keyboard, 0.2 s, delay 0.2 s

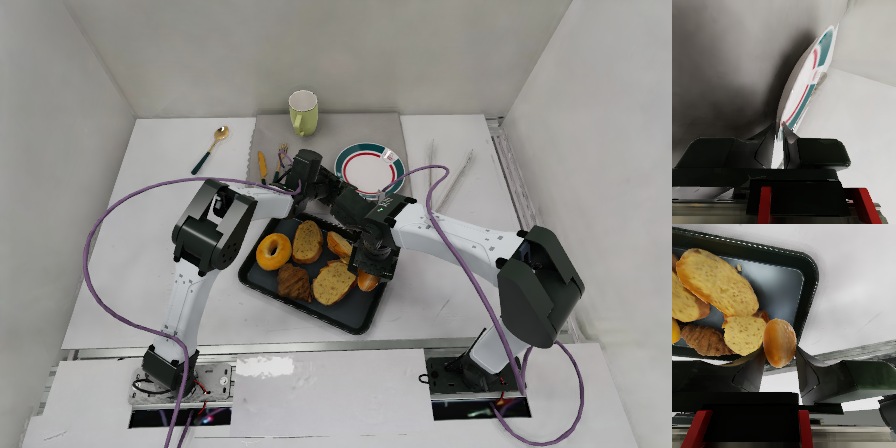R 85 771 320, 5 98 21, 96 1 -27, 45. L 48 824 590, 58 55 60, 37 -84 40, 8. Camera 856, 1 87 50, 100 -1 0

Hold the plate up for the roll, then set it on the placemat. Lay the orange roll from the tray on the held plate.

R> d4 r37 w7 i5 q5 j1 x45 L> a6 r29 s13 x8
